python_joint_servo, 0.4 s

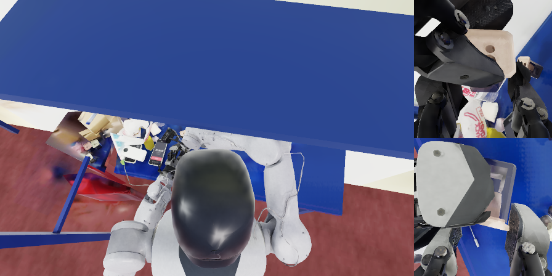R joints 37 -95 -43 -83 43 2 38, 421 98 212, 14 30 -94, 88 -48 -2, 45. L joints 102 -70 -71 -116 136 -2 -4, 428 121 199, 92 -39 -9, -28 -47 -84, 42. Camera 26 -4 1217, 41 -1 -91, -5 -100 -1
right.servo_j([0.639, -1.665, -0.757, -1.446, 0.759, 0.041, 0.663])
right.gripper.move(0.045)
left.servo_j([1.781, -1.222, -1.234, -2.025, 2.368, -0.030, -0.072])
left.gripper.move(0.042)

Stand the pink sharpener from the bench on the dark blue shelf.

right.gripper.move(0.040)
left.gripper.move(0.035)
